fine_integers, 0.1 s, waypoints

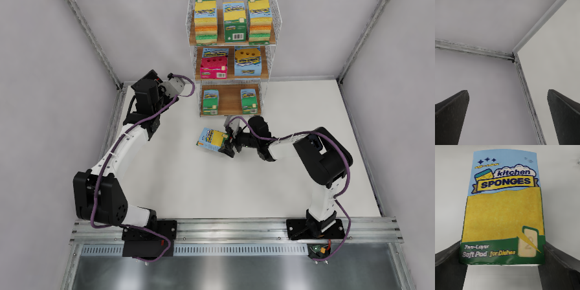R 339 25 75, 31 89 -34, 94 -34 -1, 68. L 450 284 283, 95 8 -30, -22 -53 -82, 85. Camera -158 15 939, 49 3 -87, 0 -100 -4
33905,2455,7499,-17470,-12256,-12224,6789,44973,28423,28338,-18927,9763,-13227,8469

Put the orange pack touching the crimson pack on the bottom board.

35744,1445,9563,-20107,-9439,-14249,2773,44972,28456,28336,-18857,9918,-13249,8604
